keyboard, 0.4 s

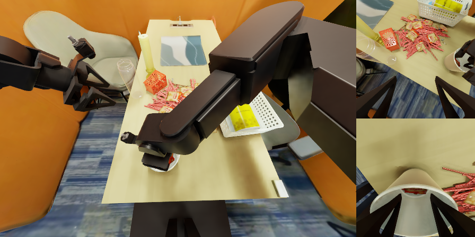R -44 382 90, 0 100 0, 23 0 97, 60. L -207 257 238, 54 79 30, 49 -1 -87, 82. Base. Camera 443, 1 86 51, 100 -1 0

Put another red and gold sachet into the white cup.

R> r16 w3 k1 e1 l1 x4 L> x1
